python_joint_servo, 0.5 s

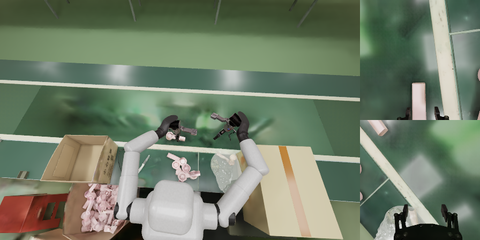R joints 90 43 -105 -55 38 48 73, 505 -305 136, -7 28 -96, 73 -64 -24, 71. L joints -86 6 112 -52 -35 32 -60, 504 0 66, -1 -14 -99, -99 13 0, 52. Camera 72 -28 1256, 44 2 -90, 5 -100 0
right.servo_j([1.565, 0.751, -1.827, -0.954, 0.672, 0.832, 1.280])
right.gripper.move(0.071)
left.servo_j([-1.500, 0.108, 1.960, -0.902, -0.613, 0.553, -1.044])
left.gripper.move(0.052)

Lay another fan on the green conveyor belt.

left.servo_j([-1.577, 0.209, 1.920, -1.130, -0.643, 0.678, -0.988])
left.gripper.move(0.061)
